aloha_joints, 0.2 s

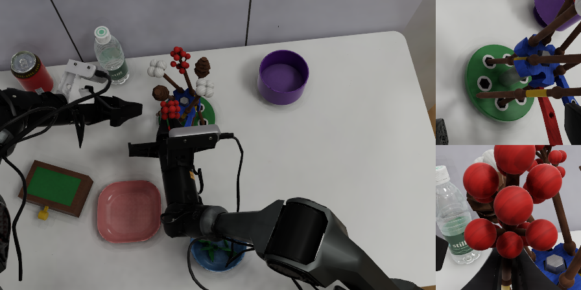R joints 60 131 -76 65 -64 -25, 415 52 156, 99 8 -13, 6 -98 -19, 7. L joints 0 119 -81 -62 55 62, 453 139 137, 26 -73 -63, -50 -66 56, 85. Camera 17 -1 1018, 35 -4 -94, -12 -99 0
[-0.002, 2.069, -1.407, -1.088, 0.952, 1.089, 0.80, 1.051, 2.283, -1.320, 1.136, -1.125, -0.430, 0.07]

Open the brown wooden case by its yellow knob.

[0.016, 2.105, -1.401, -1.108, 0.986, 1.141, 0.80, 1.044, 2.323, -1.336, 1.107, -1.154, -0.389, 0.00]
